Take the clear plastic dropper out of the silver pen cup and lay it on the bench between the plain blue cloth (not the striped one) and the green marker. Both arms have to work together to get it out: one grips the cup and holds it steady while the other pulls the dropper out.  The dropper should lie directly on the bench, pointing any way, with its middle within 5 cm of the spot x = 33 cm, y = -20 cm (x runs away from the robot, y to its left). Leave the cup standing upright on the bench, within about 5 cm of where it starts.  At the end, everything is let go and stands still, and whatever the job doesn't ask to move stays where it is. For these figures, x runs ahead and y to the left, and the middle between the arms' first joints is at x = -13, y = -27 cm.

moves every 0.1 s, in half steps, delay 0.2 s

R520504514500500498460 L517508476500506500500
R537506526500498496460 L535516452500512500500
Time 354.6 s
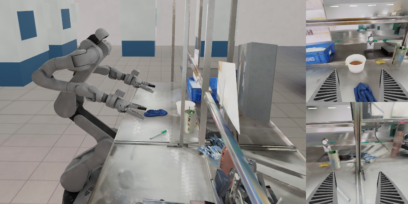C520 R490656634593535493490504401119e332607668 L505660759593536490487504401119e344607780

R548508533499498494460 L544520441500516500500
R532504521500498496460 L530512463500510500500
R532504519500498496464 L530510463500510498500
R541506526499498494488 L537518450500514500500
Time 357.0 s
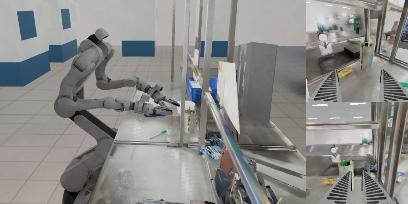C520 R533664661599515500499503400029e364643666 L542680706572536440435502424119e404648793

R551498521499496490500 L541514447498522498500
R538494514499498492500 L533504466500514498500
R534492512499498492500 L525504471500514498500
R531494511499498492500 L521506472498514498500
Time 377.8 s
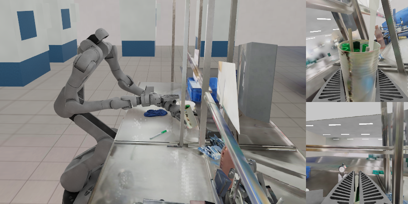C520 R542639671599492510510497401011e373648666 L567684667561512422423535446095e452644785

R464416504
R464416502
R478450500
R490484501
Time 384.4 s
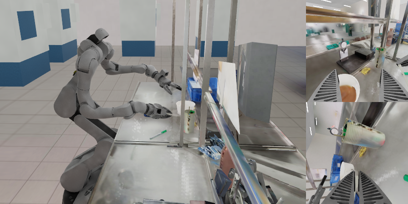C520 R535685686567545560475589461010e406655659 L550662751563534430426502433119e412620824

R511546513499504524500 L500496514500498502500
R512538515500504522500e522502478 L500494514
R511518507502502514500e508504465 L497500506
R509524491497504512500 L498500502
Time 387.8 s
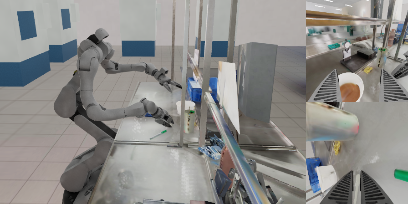C520 R536701692550566556446575461020e413655640 L549660755564534431426502432119e411619825

R488410449494502499500
R497446458494502499500
R500484484e504486459
Re500494486
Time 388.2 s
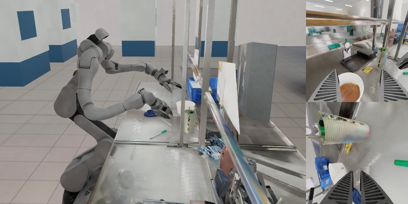C520 R535684686551565556446575462020e412653625 L549660755564534431426502432119e411619825

R504498500
hold
hold
hold
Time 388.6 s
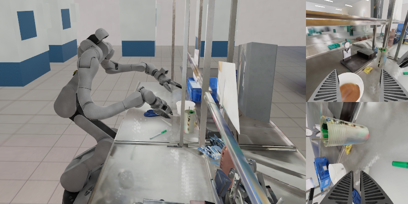C520 R534684685551566556446574461020e412651620 L549660755564534431426502432119e411619825

hold
hold
hold
hold
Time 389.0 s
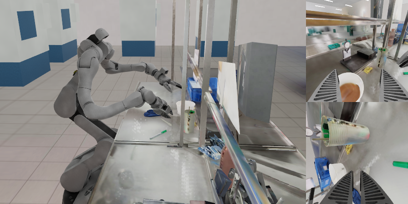C520 R535683685551566556446575461020e412651620 L549660755564534431426502432119e411619825

hold
hold
hold
hold
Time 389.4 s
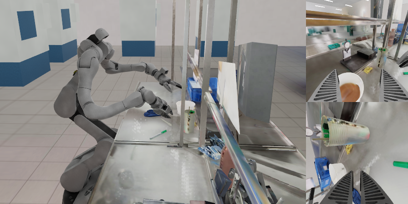C520 R535683685551566556446575461020e412651620 L549660755564534431426502432119e411619825

hold
hold
hold
hold
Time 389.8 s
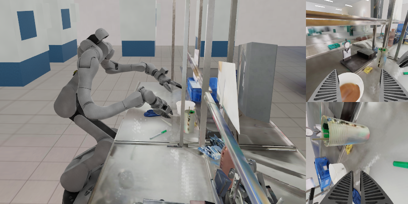C520 R535683685551566556446575461020e412651620 L549660755564534431426502432119e411619825

done
